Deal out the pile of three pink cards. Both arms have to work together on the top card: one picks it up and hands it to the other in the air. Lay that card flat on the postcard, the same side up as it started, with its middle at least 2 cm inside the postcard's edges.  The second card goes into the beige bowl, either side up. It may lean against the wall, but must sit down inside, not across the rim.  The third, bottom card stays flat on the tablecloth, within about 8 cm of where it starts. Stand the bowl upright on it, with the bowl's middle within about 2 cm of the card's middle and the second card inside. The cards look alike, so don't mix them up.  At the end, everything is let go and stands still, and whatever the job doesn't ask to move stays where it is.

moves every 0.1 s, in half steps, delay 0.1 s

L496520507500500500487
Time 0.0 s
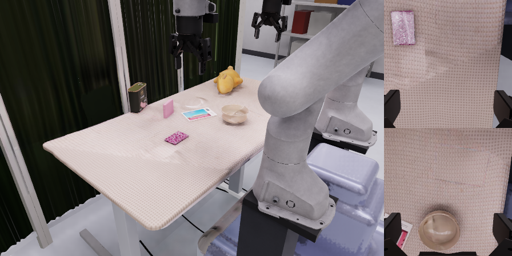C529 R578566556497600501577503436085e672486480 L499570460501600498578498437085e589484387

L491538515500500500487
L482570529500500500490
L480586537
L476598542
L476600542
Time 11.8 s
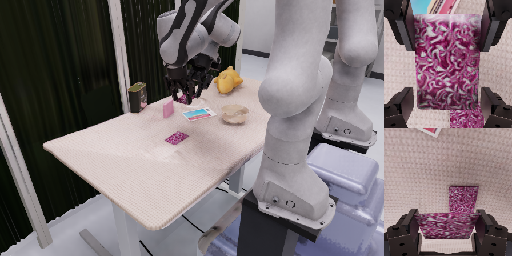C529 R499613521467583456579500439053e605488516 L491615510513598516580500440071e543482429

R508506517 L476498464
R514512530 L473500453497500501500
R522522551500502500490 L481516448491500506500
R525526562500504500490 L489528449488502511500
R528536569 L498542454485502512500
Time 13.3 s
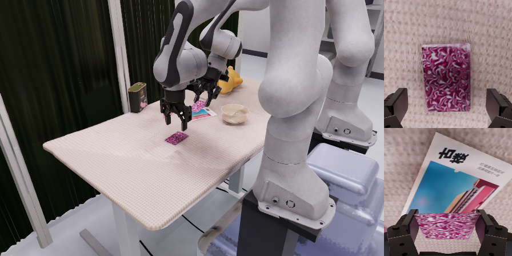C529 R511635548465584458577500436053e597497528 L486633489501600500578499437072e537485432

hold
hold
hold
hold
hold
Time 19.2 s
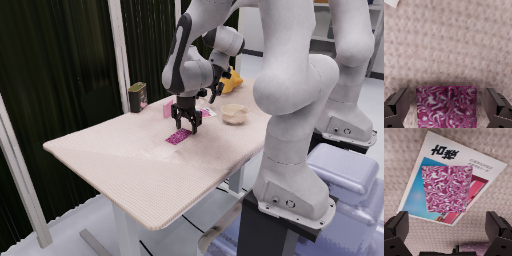C529 R513631548465584458576499436072e600494527 L495645503500600500581500442065e533492445

L500502500500500500475
L499502502500500500485
L497502501500500500488
L499502502500500500488
L499502502500500500488
hold
R506482506504500498500 L499490502
R510464514505500496500 L499478502
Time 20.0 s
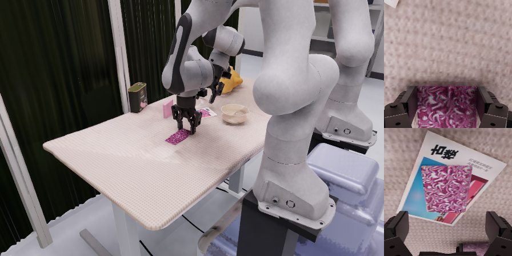C529 R514631549466584458577499436072e601493526 L495645503500600500581500442053e534491444

R514450518505500496500 L506464501
R517454518505500496500 L516458501502500497490
R533450534510500492500 L527446505506500494490
R543438545514500490500 L532436506508502491490
R557436564516500486500 L546428510511504490490
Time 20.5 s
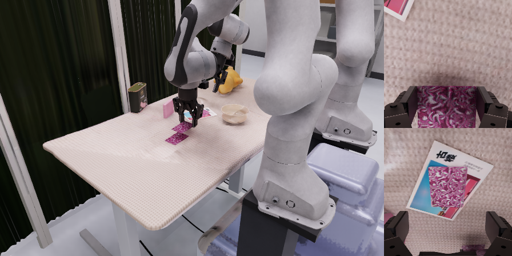C529 R520616557471589466576500435072e610487523 L499634505503600504581500441053e539487438

R567450574518500483500 L557428514512504489490
R573472583519500481500 L569444517516504486490
R573478583521500482500 L573452519517504484490
R575478584521500482500 L579466521518504486490
R575478584521500482500 L585474522518504486490
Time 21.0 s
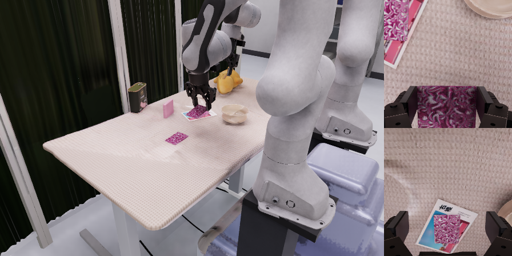C529 R539607579485597483576500435072e620482521 L515619511514598517579499439053e551481429

R568478580518500483500 L582480523518504486490
R565478578518500483500 L575480523517504487490
R551482562516498486500 L559482518514504490490
R542484550514498490500 L553486514512504491490
R528492531509500494500 L534490507509502494490
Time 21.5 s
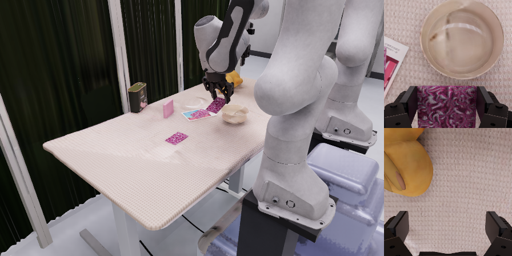C529 R555602597498600498577500436072e625481521 L533615517525592529577499436053e557479426

R519494523505500496500 L524492503505500496490
R506498509 L512494500
L507496500
L504498498
L504498498
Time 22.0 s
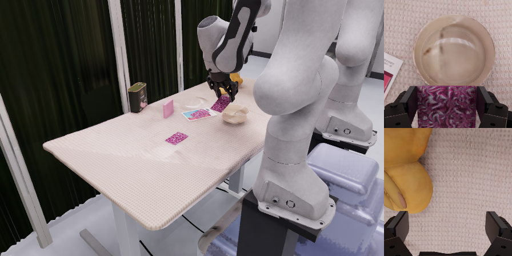C529 R557601600500600500577500436072e626481521 L535615518526591531577499436053e559479425

L504498498
L504498498
L504498498
L501498498
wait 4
L514500516503500499490
L529502530504500498490
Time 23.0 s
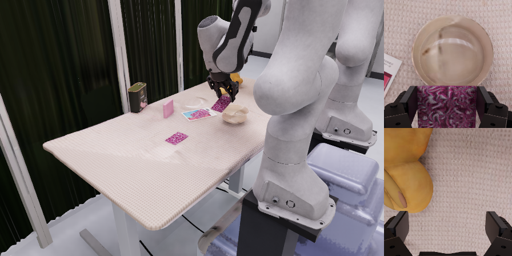C529 R557601600500600500577500436072e626481521 L536614518527591531577499436053e559479426

L546504547505500496490
L548508551
L540506546504500498490
L534524540
L528538534504498498490
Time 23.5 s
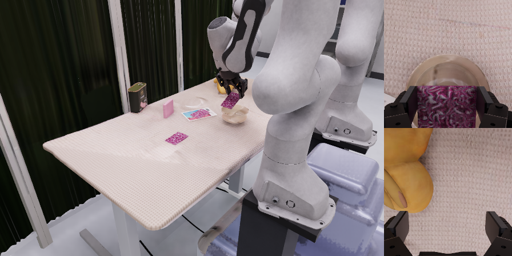C529 R557601600500600500577500436072e626481521 L548616529530589534576499435053e557481432

L527542533
L517522522
L504518509
L499526502
L499532502
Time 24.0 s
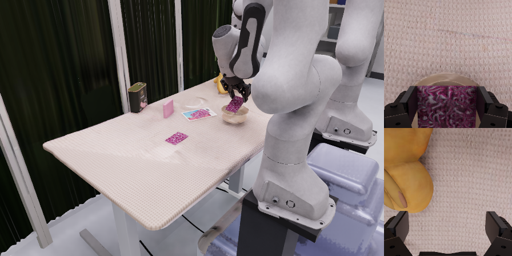C529 R557601600500600500577500436072e626481521 L552624533530589535577500436053e552484439

L500524504
L500516504
L499512502
L499514502
L498514503
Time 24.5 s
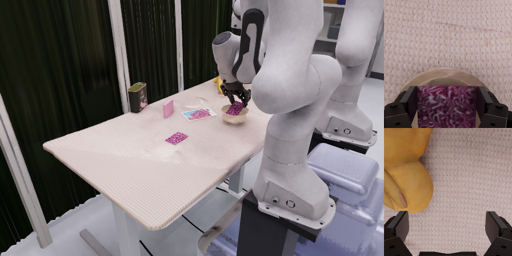C529 R557601600500600500577500436072e626481521 L552628533530589535577500436053e549487444

L499518502
L498516503
L498508503
hold
hold
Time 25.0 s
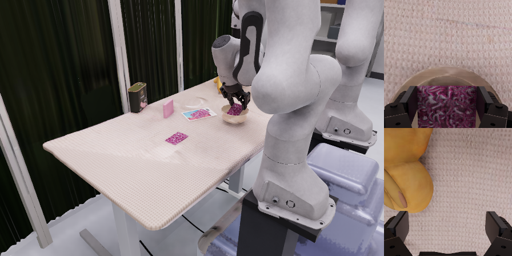C529 R557601600500600500577500436072e626481521 L552630533530589535577500436053e548488445

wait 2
L500502500501500498514
L500500500501500498514
L500500500500500500513
L502498501500502500505
L502482501
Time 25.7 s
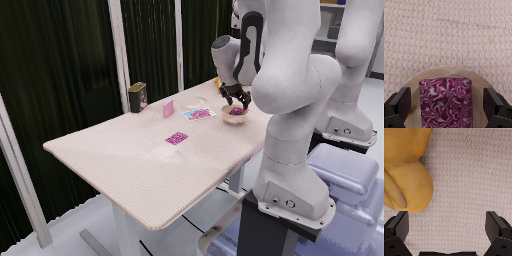C529 R557601600500600500577500436072e626481521 L552630533530588536576500435066e549487444

L500464500
L502450485495498508500
L506452468489498514500
L511476455484498523500
L507498455481498526500
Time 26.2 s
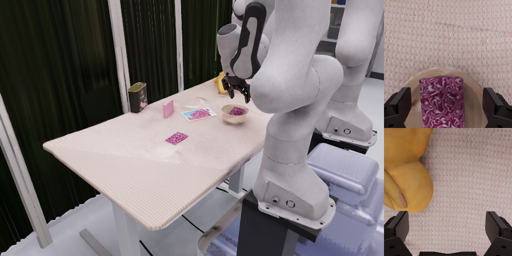C529 R557601600500600500577500436072e626481521 L553620529522593531577503436066e556482437

L505512454480498528500
L507510455481498526500
L503504457481498526500
L503506457482496524500
L502506466486496522500
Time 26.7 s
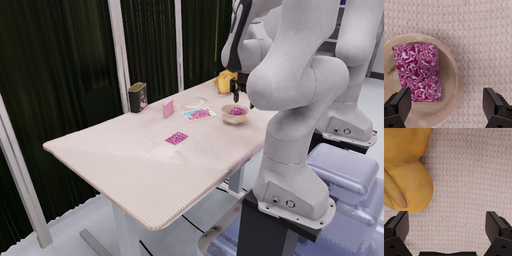C529 R557601600500600500577500436072e626481521 L555623518500599515577510436066e560480431

L502504471489498517500
L500502481493500512500
L498500487495500508500
L499498494
hold
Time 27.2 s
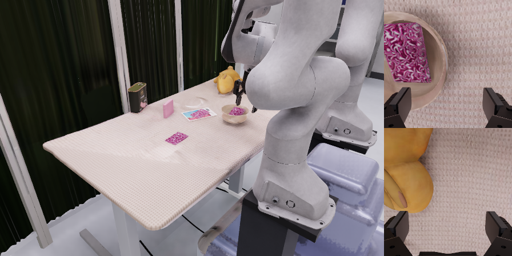C529 R557601600500600500577500436072e626481521 L556624514490599509576513436066e561480430

hold
hold
hold
L506504506500500500460
L512508515500500500460
L516520524500500500462
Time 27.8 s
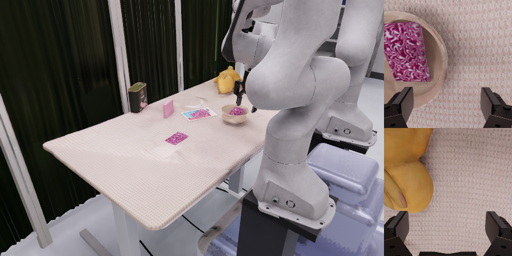C529 R557601600500600500577500436072e626481521 L557624515489599509576514436053e561480431

L513528525500500500471
L507522516500500500481
L500518507500500500490
L497516505
L500522504
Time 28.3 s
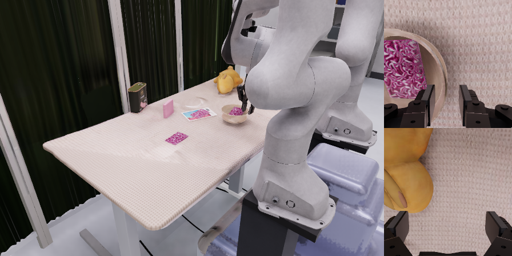C529 R557601600500600500577500436072e626481521 L558629518489599508576514436024e559483437

L500522507
L500512504
L500510504
L499514502
L500518504
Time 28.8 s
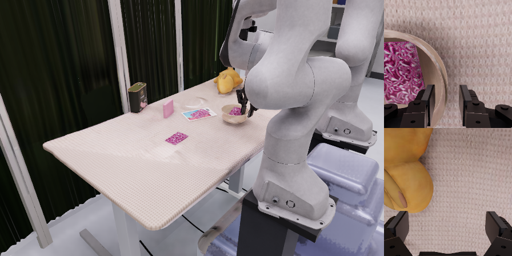C529 R557601600500600500577500436072e626481521 L558633518489599508576513436024e557484441

L500514504
L500506504
hold
hold
hold
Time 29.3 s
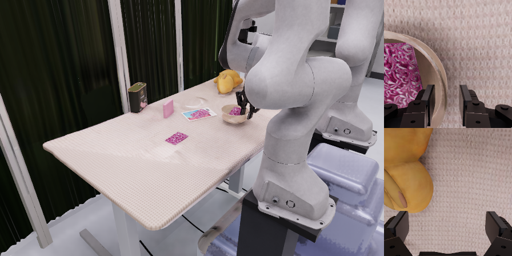C529 R557601600500600500577500436072e626481521 L558635519489599508576513436024e556485443

L502500501500500500476
L500500500500500500476
L500500500500500500480
L500500500500500500490
hold
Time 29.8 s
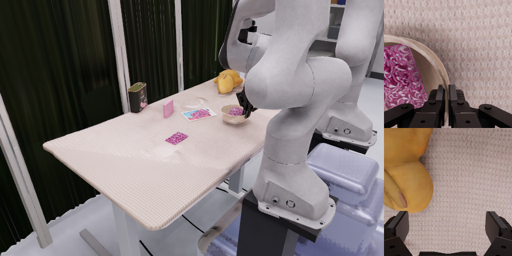C529 R557601600500600500577500436072e626481521 L558635519489599508576514436003e557485443

hold
hold
L500490500
L500478500
L488464493
L477458484
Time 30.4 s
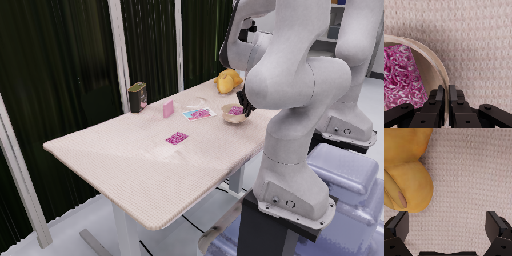C529 R557601600500600500577500436072e626481521 L557631519489599508576514436003e558484439

L455454467
L443452460
L425458451
L419470448
L414488444
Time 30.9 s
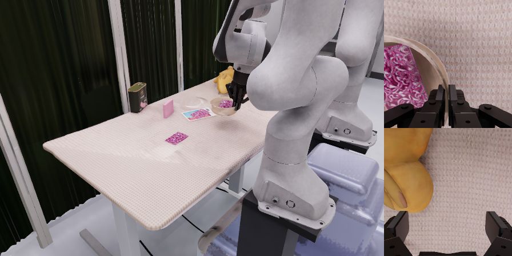C529 R557601600500600500577500436072e626481521 L541621508489599508576513436003e560479425

L414494444
L414496444
L414496444
L413496446
L413500446
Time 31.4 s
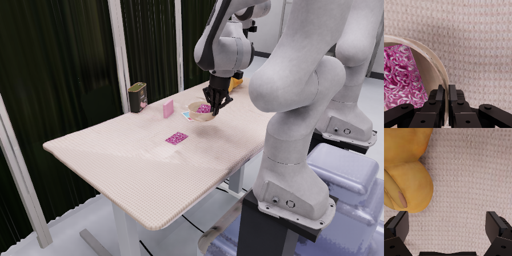C529 R557601600500600500577500436072e626481521 L518621493489599508576513436003e558478418

L418506449
L424510453
L438516464
L451518472
L467514484
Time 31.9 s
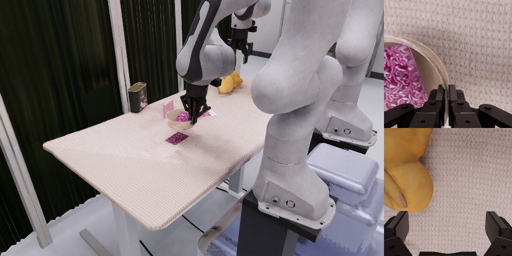C529 R557601600500600500577500436072e626481521 L500624482489599508576513436003e553478418

L478510491
L489502498
hold
hold
hold
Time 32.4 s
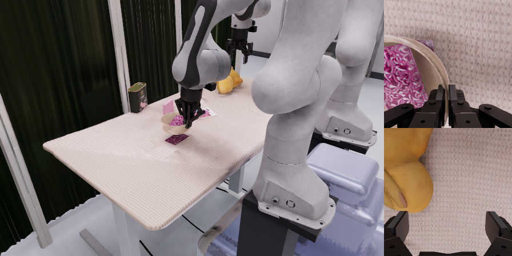C529 R557601600500600500577500436072e626481521 L497626480489599508576513436003e551479420

hold
hold
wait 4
L501510498
L500518500
L499526502
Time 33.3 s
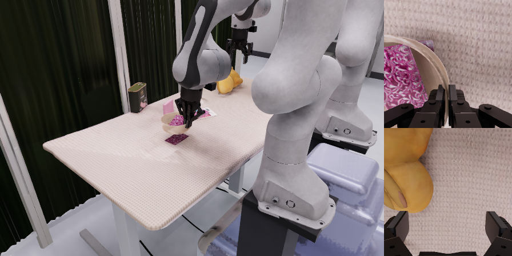C529 R557601600500600500577500436072e626481521 L497627480490599508576513436003e550479421

L499526502
L497520501
L496516502
L496510502
L498512503
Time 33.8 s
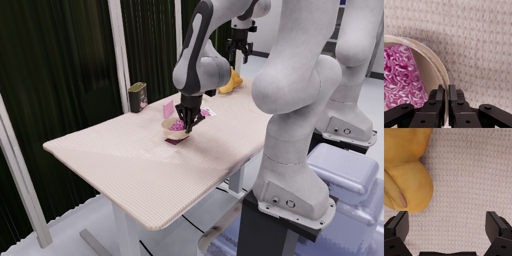C529 R557601600500600500577500436072e626481521 L497632480490599508576513436003e547481426

L499514502
L499518502
L499512502
L496504502
hold
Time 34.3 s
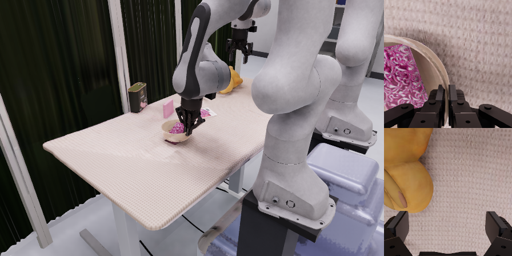C529 R557601600500600500577500436072e626481521 L497634480490599509576514436003e545482428

hold
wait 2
L500500500500500500527
L500500500500500500527
L500500500500500500524
L500500500500500500515
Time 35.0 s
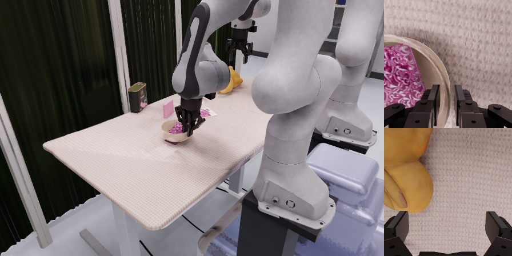C529 R557601600500600500577500436072e626481521 L497634480489599508576514436024e546481427

L503480499500500500506
L505462496
L508430491499500497500
L509418485496500495500
L507410481494500491500
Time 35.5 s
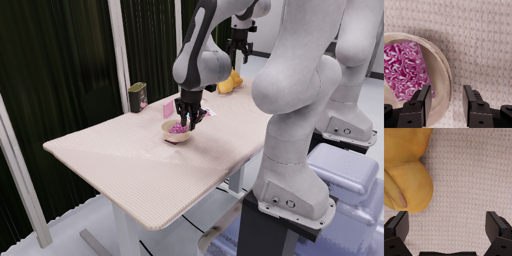C529 R557601600500600500577500436072e626481521 L498622479491599508576512436030e553478417

L504412479491500488500
L502428482491500488500
L501442487492500490500
L503464492495500492500
L504474493497502493500
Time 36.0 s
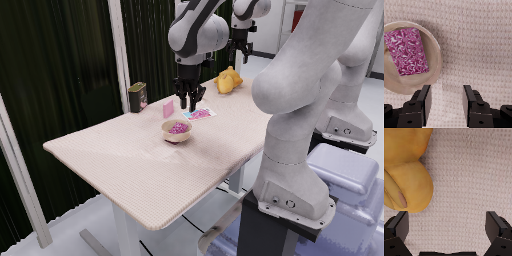C529 R557601600500600500577500436072e626481521 L498605475499600500577501436030e564477402

L502488497
L503498499
hold
hold
hold
hold
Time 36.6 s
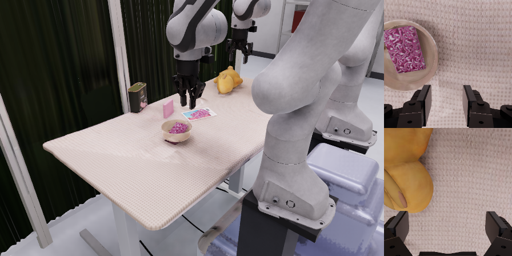C529 R557601600500600500577500436072e626481521 L498603474500600499576499436030e565477401

hold
hold
hold
hold
hold
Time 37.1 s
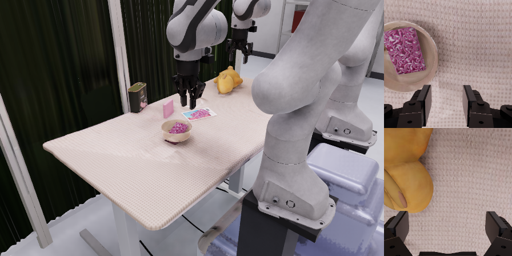C529 R557601600500600500577500436072e626481521 L498603475501600500576499435030e565477401

hold
hold
hold
hold
hold
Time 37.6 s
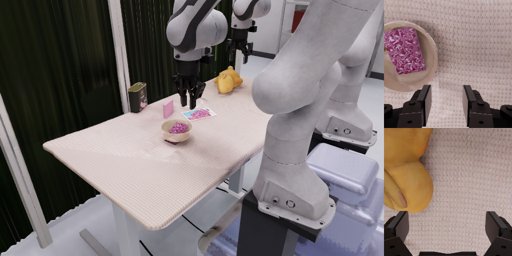C529 R557601600500600500577500436072e626481521 L498603475501600500576499435030e565477401

hold
hold
hold
hold
